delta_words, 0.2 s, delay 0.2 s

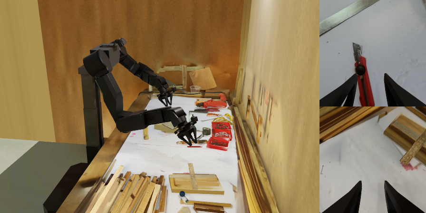R 166 701 1392, 47 72 -50, -73 0 -68, 37. L 61 725 2025, 34 90 -28, -60 -2 -80, 43. Camera 807, 0 34 94, 100 0 0

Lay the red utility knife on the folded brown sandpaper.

R right 0 open 1 L left 4 down 7 away 15 tipnear 1 ccw 8 tipright 2 open 17
